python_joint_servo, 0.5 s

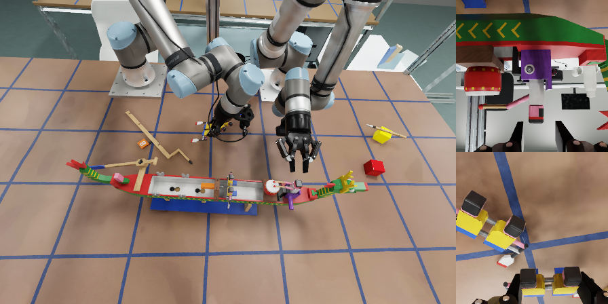R joints 131 -66 104 -110 -106 -38, 340 -3 64, -7 -40 -92, 99 -16 0, 56. L joints -82 -119 -140 63 78 182, 584 264 207, 96 -7 -27, 7 100 -1, 33. Camera 816 17 706, -50 7 -86, 2 100 6
right.servo_j([2.278, -1.150, 1.807, -1.914, -1.844, -0.659])
right.gripper.move(0.056)
left.servo_j([-1.437, -2.075, -2.443, 1.105, 1.360, 3.180])
left.gripper.move(0.033)

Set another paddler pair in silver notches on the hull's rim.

right.servo_j([1.986, -1.202, 1.703, -1.875, -1.409, -0.894])
right.gripper.move(0.016)
